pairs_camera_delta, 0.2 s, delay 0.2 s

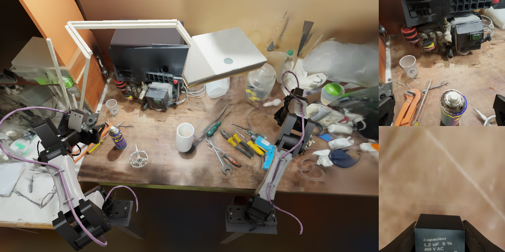R 501 -13 1141, 16 38 91, 66 64 -39, 35. L -389 -11 853, 32 -50 81, 93 32 -18, 89. Camera 986, 1 -55 -84

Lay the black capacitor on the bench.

R: position x=-2 y=+15 z=+20 rotation rx=-1.5 ry=+0.7 rz=+0.2 grip=-11 | L: position x=+0 y=+0 z=+0 grip=+1
